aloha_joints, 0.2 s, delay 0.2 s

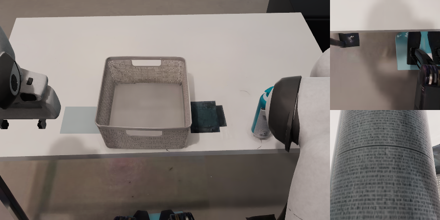R joints -7 37 -18 -109 95 112 86, 648 -375 146, 59 69 -42, -76 64 0, 65. L joints 23 -14 -16 -141 -5 127 56, 447 303 293, 0 -1 -100, 0 -100 1, 78. Camera -106 -39 948, 67 0 -74, 0 -100 0
[0.404, -0.241, -0.278, -2.459, -0.091, 2.225, 0.976, 1.00, -0.117, 0.640, -0.319, -1.896, 1.658, 1.954, 1.499, 0.83]

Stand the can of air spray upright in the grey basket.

[0.403, -0.241, -0.277, -2.459, -0.091, 2.225, 0.976, 1.00, -0.097, 0.470, -0.354, -1.920, 1.521, 1.928, 1.645, 0.76]
